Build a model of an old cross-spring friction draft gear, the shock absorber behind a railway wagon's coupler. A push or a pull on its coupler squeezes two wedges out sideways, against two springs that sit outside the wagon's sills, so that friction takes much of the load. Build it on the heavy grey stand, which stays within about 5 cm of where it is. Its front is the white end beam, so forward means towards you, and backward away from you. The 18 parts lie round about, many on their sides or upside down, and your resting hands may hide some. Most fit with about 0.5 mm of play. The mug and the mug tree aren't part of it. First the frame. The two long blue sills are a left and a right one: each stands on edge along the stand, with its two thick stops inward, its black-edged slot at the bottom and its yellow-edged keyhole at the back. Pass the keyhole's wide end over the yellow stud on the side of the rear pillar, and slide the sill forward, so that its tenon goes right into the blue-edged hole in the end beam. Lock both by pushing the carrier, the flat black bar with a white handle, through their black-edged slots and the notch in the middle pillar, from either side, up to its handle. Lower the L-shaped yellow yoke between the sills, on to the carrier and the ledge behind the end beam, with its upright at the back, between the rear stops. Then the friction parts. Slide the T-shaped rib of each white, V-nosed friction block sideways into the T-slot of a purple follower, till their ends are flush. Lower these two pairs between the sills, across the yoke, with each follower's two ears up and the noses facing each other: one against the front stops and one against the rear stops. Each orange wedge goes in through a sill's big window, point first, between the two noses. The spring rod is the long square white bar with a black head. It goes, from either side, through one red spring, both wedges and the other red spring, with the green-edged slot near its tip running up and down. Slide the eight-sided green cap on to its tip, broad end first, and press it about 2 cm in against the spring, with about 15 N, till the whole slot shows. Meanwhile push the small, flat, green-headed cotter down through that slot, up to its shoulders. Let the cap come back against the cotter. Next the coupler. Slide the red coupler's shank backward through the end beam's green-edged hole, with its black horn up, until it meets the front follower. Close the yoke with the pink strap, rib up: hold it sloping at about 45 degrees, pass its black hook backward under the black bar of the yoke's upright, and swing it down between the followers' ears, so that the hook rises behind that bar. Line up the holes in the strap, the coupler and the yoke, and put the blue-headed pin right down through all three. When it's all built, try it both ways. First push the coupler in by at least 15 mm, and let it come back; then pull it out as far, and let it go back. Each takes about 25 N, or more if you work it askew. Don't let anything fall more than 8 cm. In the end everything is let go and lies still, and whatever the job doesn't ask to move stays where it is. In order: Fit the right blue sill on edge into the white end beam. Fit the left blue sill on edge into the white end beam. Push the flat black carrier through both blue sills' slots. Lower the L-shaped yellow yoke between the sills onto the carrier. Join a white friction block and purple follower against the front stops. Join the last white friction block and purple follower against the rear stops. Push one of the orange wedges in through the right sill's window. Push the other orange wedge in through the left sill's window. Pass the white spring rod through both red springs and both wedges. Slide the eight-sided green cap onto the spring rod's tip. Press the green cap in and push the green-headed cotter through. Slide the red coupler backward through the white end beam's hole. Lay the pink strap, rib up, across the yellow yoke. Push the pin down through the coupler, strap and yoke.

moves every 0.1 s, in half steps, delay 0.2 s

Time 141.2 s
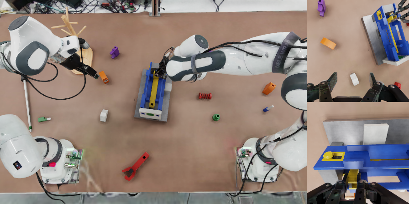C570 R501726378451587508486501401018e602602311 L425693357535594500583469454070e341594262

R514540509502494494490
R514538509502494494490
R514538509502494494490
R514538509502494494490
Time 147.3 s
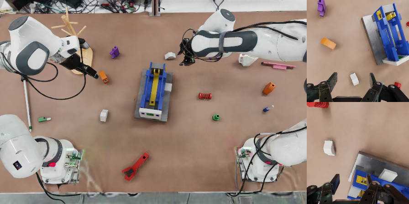C570 R536717396461592502526513404063e616596310 L425693357535594500583469454070e341594262

R617522588502408477500e498546576
R616524590499408480500e496554580
R621524593496408482500
R624522597494408483500
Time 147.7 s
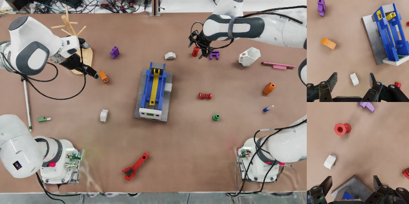C570 R557721409474596492567512427084e620601319 L425693357535594500583469454070e341594262

R629522601491412484500
R635520607488416487500
R625522599489428490500
R616524591488440491500
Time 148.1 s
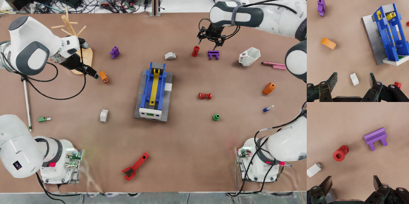C570 R578726423488598482594505466084e621610331 L425693357535594500583469454070e341594262

R581532564490458492500
R553536536492470493500
R523532513494484493500
R506526496494490493500
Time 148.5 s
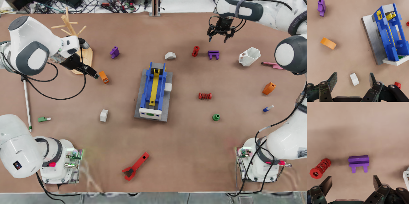C570 R595733436496597476600503495084e624622343 L425693357535594500583469454070e341594262

R501506492496494492500
R500490494498496493500
R497480497500498494500
R496476499500498494500
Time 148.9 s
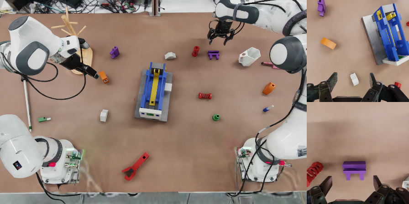C570 R597740436497596474600503499084e624627346 L425693357535594500583469454070e341594262

R496476499500498494500
R496476499500498494500
R497478497
R501482492
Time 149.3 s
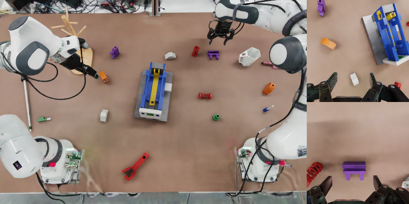C570 R597739437498597475600502500084e624627346 L425693357535594500583469454070e341594262

R505486491
R507492492
R506496496
R503500497
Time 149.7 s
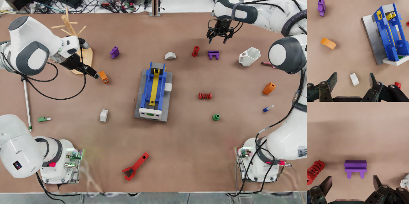C570 R596737437500597474600501502084e623627346 L425693357535594500583469454070e341594262

R501502496
R499504497
R499504497
R499504497
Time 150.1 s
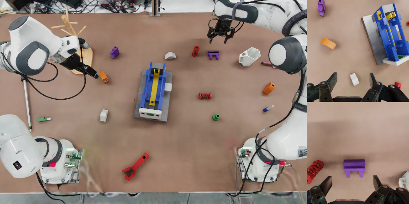C570 R597737436500597474600500501084e623626345 L425693357535594500583469454070e341594262

R499504497
hold
hold
hold
hold
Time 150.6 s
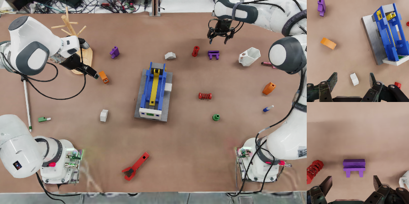C570 R597737436500596474600500500084e623626345 L425693357535594500583469454070e341594262

hold
R499520497
R498542493
R497562490
R497574490
R496576494
R495572496504500501500
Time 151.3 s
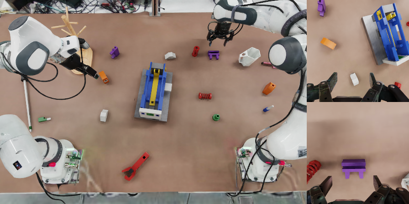C570 R597742434501596473600500500084e623627346 L425693357535594500583469454070e341594262

R496556500
R497542503
R498526506
R497514508
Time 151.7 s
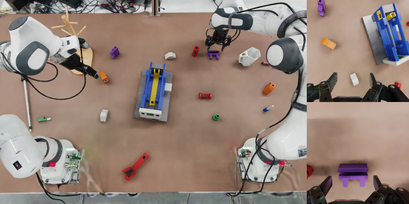C570 R597752432500596474600500501084e623629347 L425693357535594500583469454070e341594262

R497510509
R497508509
R497508509
R498508510
R499508508
R498508506
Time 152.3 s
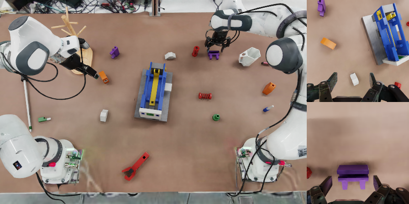C570 R597752432500597474600500501084e622629347 L425693357535594500583469454070e341594262

R499506504
R499502504
R499500504
R499498504
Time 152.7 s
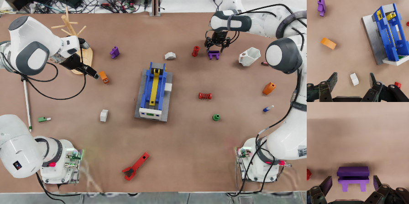C570 R597753432500597475600500501084e622630347 L425693357535594500583469454070e341594262

R499498504
R499498504
hold
hold
hold
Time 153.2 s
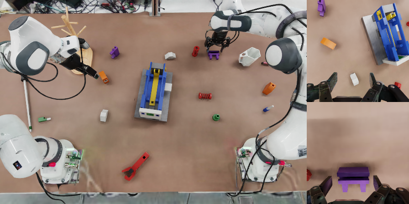C570 R597753433500597475600500500084e622630347 L425693357535594500583469454070e341594262

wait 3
R501500498499502502500
R501502498
R501510498
R500518496
R500524494
R500526494
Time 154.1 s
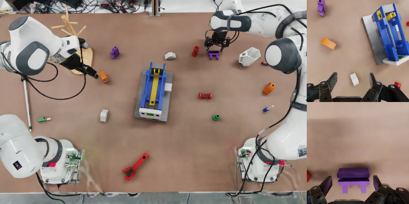C570 R597754433500597475600500500084e622630348 L425693357535594500583469454070e341594262

R499522497
R499518497
R498512499
R498508499
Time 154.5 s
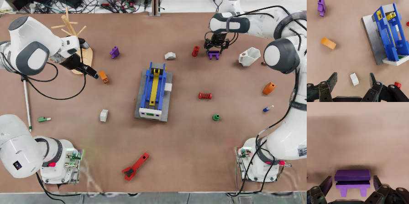C570 R597757432500597474600500500084e622632348 L425693357535594500583469454070e341594262

hold
R498502499
R498500499
R498500499
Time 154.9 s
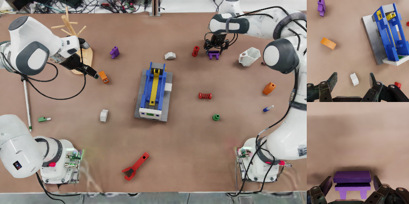C570 R597758432500597474600500500084e622632349 L425693357535594500583469454070e341594262

R498500499501502503460
R500500496501502503460
R500500496501502503460
R500498494499500502460
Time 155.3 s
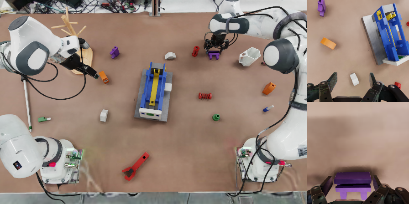C570 R596758433500597475600500500076e622632349 L425693357535594500583469454070e341594262

R500498494499500502460
R500498494499500502460
R500498494
R500498494
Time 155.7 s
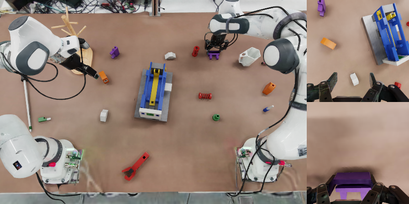C570 R596759433500597475600500500070e622632349 L425693357535594500583469454070e341594262

R500498494
R500498496
hold
hold
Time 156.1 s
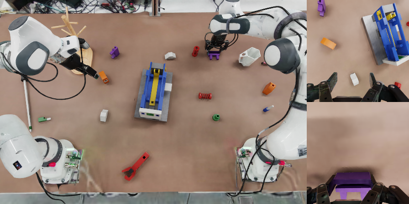C570 R597758432499597475600500499070e623632348 L425693357535594500583469454070e341594262

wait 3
R497482501 L505496517503504499500
R497464501 L510492531504510500500
R498436499 L519484558509520499485
R499410497497500501490 L527478582513530499485
R475384476492504505490 L540472617521548501486
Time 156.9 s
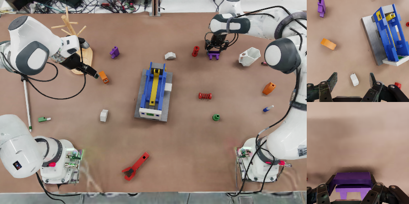C570 R596757432498597475600501499070e623630348 L426693358536593501582469453070e341594263

R448370455485508512490 L553472641526562503500
R415376430477512517490 L575466645530576505500
R391390413472516519490 L594462639535582504500
R379404405465522521490 L611456615537586505500
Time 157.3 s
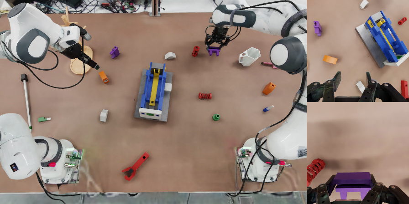C570 R591743429493596472600506497070e623625344 L429687370539592503568473432055e344592271

R374416403459524523490 L619452593538586506500
R375418405454526526490 L622448568538586506500
R376418408454526528490 L622444551538586506500
R377416412450526526490 L622442534538586506500
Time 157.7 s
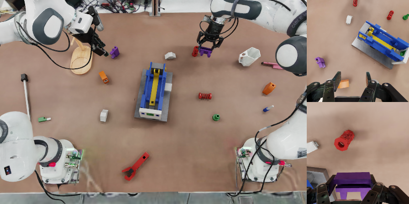C570 R568727413474586455597520484070e623619341 L446678385541591506529493405055e357589284

R377414412450526526490 L624442522539586504500
R377412412448524526490 L625444501539586504500
R375416411445522527490 L629446486541588504500
R376416410446520525490 L626450453540586506500
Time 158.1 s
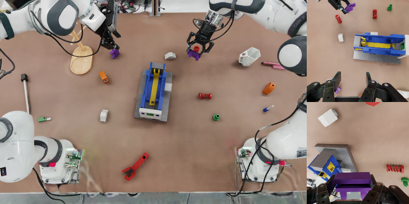C570 R547714399455567441589530466070e623619340 L463669387543590507488514402055e365588288

R375418411444520524490 L625454427542586507500
R375420411447516521490 L615466412538576506500
R375420411450514520490 L602474408537568505500e520496482
R387426420455510518490 L581496430528550504500e523496485
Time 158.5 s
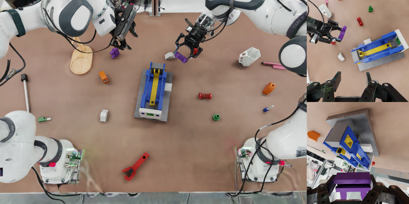C570 R529703387441545433581532451070e622618340 L478662380545589507454529416055e369588288

R398434430463508514490 L560516452522538504500
R419448449471506509490 L536538483516522504500
R431460462479506505490 L522550504511514504500
R447472476485506501490 L515544512509508505500
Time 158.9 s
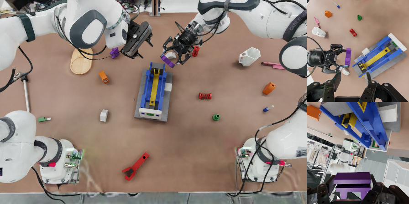C570 R511691373434523429575530440070e620618339 L491660367546588507436538434055e371588286

R456480482489504500490 L515534512507506505500
R471488492492502497490 L513522511505506504500
R483494500495502496490 L513518511505506504500
R489496507498502495490 L512516509503506503500
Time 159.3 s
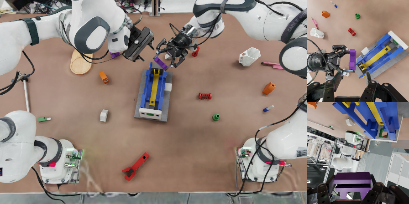C570 R503687367432515428573528437070e619617338 L492663367546589508434540436055e372588286

R492498510498502495490 L512516509503504503500
R492498510498502495490 L512514509
R492498510498502495490 L512508509
R493498508 L510502508
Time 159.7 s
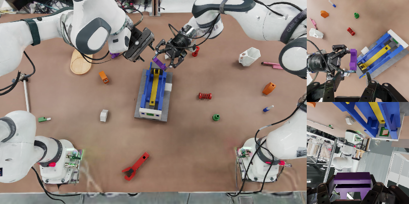C570 R503686367432515428573527437070e619617338 L492665367545589508432540438055e373588286

R493496508 L507496505
R493498506 L503494503
R496498505 L500494500
L499496497
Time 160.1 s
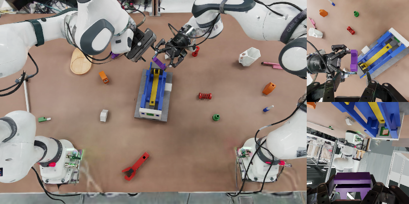C570 R502686367432515429573525436070e619617338 L494666368544589509432540438055e376588286

R501504503 L497498497
R504506501 L498500495
R502504501 L498500495
L498500495
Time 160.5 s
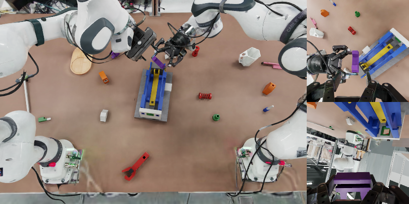C570 R501686368432516429573525436070e618617338 L494665369545589509432540438055e376588286

L498500495
L497500497
L497500497
hold
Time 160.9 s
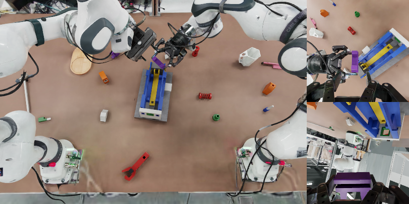C570 R501686368432516429573525436070e618617338 L494666369544589509432540438055e376588286

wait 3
L508510501501500498500
L516524502500500496500
L522536504
L524548509
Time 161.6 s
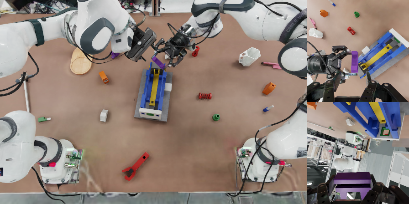C570 R501686368432516429573525436070e618618338 L494666368545589508432539438055e376588286

L523550513
L523548513
L521542512
L519536511
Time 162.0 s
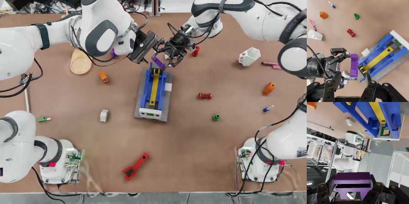C570 R501686368432516429573525436070e618618338 L497670368546589506432539438055e379588287

L517530511
L518528509
L516526508
L516524508
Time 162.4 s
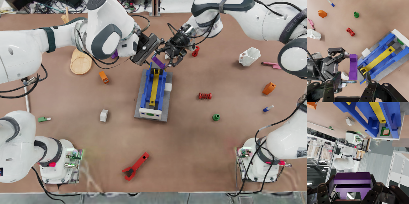C570 R501686368432516429573525436070e618618338 L498674369545589506432539438055e383588287

L514520507506500500494
L512516507506500500494
L512512507504500500489
L512510507504498500495
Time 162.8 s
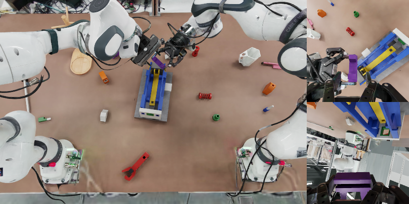C570 R501686368432516429573525436070e618618338 L499676369545589506432539438053e385589287

L511508506505498498489
L509508505504498500494
L505506504503498499489
L499504502500498500494
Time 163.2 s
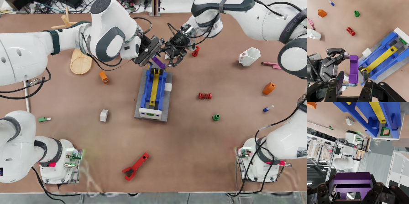C570 R501686368432516429573525436070e618618338 L500677369546589507432540439042e385589287

L496502500500498500462
L496498500498498499467
L496498499498500499468
L497498497498500499482
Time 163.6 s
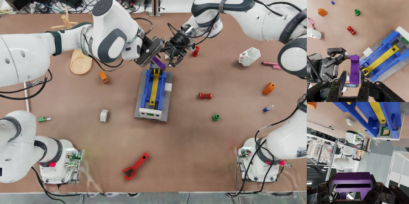C570 R501686368432516429573525436070e618618338 L501678370545589509432541439026e386589287

L497498497500500500484
L497498497500500500484
L497498497500500500484
L497498497
L497498497
L497498497
L497498497
L497498497
L497498497
L497498497
L497498497
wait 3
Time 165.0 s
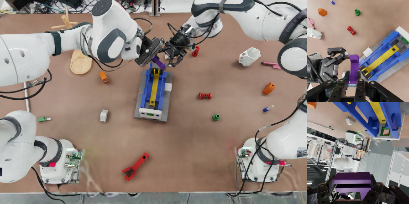C570 R501686368432516428573526436070e618618338 L501678370546589508433541439017e386589287

hold
R503502503
R503502503
R501502503500500500515
R501502503500500500515
R512500513500500500515
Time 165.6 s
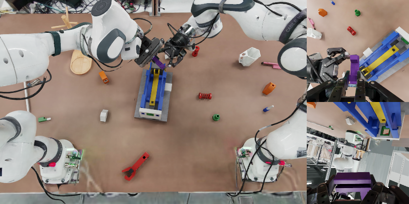C570 R501686368432516428573526436070e618618338 L500677369546588508433541438017e386589287

R523496523500500500510
R539492540
R550490550 L503500503
R565498573504502484500 L505502504
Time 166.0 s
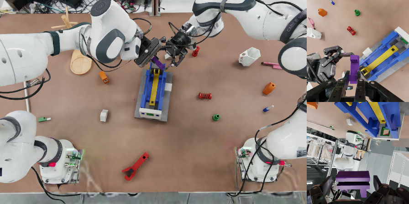C570 R503685370431515429572526436084e619618339 L500677369546589508433541438017e385589287

R576508590507504469500 L505502504
R565536601511512447485 L488506509
R549558603515518431485 L474508512
R531574596520526422486 L447516521
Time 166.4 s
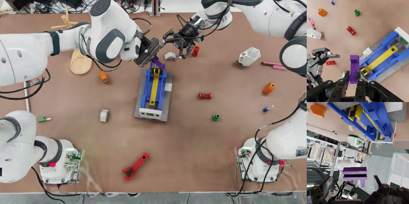C570 R513686381430521431572523434084e622619340 L500677369546589508433541438017e385589287

R514584590524532417500 L426520528
R508582584526538418500 L391524537
R509576580528540419500 L367526543
R515572582528546423500 L345530545
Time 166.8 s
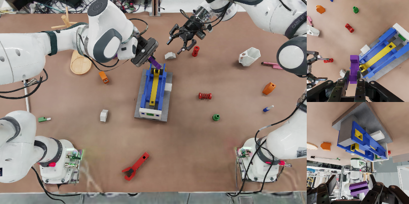C570 R521697397435550443568504426070e620619339 L494680371544589508433539437017e383588287

R521570587531548426500 L332532545501504496490
R526574593534552431500 L328534544502504494490
R529578596535554434500 L332534541502504494490
R525578588533550446500 L350530537502504494490e426504486
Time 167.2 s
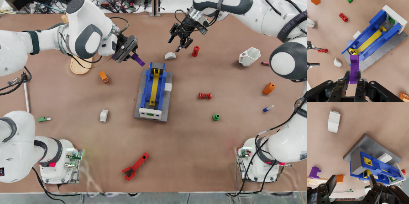C570 R523710410450579464549492413070e612617336 L473685379543590508433538437017e372588288

R520578580529544455500 L369526533502504494490e442504485
R506576558524532468500 L397518526503504497490
R498572540519524477500 L420514522
R490558522511516487500 L441508517
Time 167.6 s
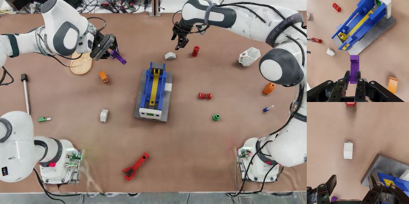C570 R527722423468594487526495404070e605618334 L450691385544589508433539437017e362588287

R489544513509510493500 L452506514
R491522512507506494500 L467502509
R493504512506504496500 L479498505
R494494511506504496500 L487496501501504496490
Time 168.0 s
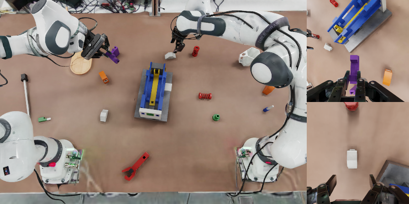C570 R526732425473596492520497402070e601622335 L441693388544589509433539437017e359589286

R493490512508504496500 L491494501501504496490
R492490510506504496500 L491494501501504496490
R494492511506504496500 L491494501
R493492506506504496500 L494494500
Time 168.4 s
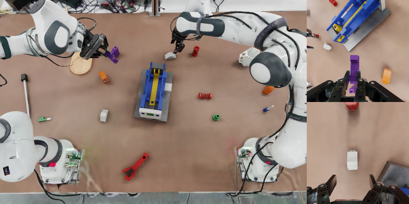C570 R527733425473596492519498402070e601623335 L440693388544589509433540438017e359589286

R494494504 L496496499
hold
L505500498
R504498500 L504502500
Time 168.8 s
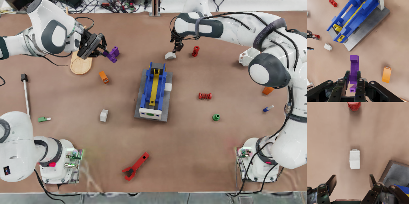C570 R525732426474597495518500402070e600623334 L439693388545589509432541439017e358589286

R506498500 L504502500
R504498500 L504502500
L504500501
R501498496 L504500501
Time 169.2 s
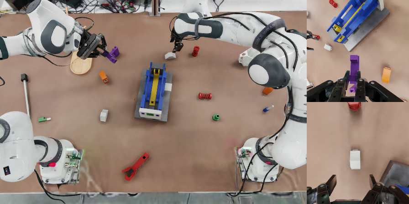C570 R525732427475597496517500401070e600623334 L439693388545589509432541439017e357589285

R501498496 L504500501
R501498496 L504500501
R501498496 L504500501
R501500496
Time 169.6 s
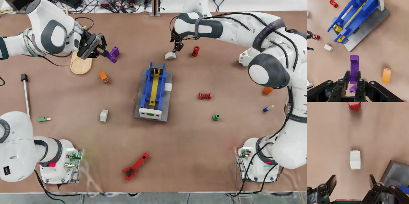C570 R526732427475597496517500401070e600623334 L439693388546588509433541438017e357589285

R501500496
R501500496
R501500496
R501500496
R501500496
L500502504
L500502504
L500502504
L499502504
L499502504
